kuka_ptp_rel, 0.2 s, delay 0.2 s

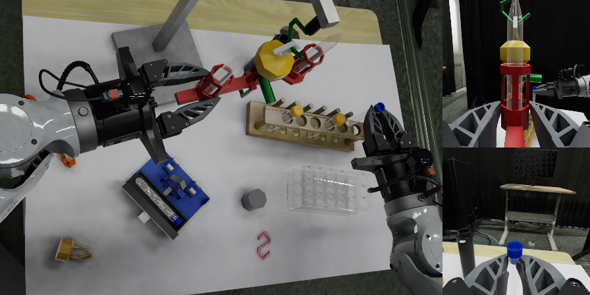R joints 48 35 -92 -98 47 -29 -9, 384 -401 190, 98 4 -17, 5 -100 6, 12. L joints 73 -47 -43 -99 -41 -10 -35, 380 -47 300, 26 -96 0, -96 -26 0, 29. Camera 149 203 924, 22 -38 -90, -10 -93 37

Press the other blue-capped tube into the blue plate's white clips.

R: PTP_REL {A1 -3.29, A2 -4.17, A3 2.94, A4 -1.08, A5 -7.05, A6 0.53, A7 1.00}
R: GRIP(0.0)
L: GRIP(0.5)
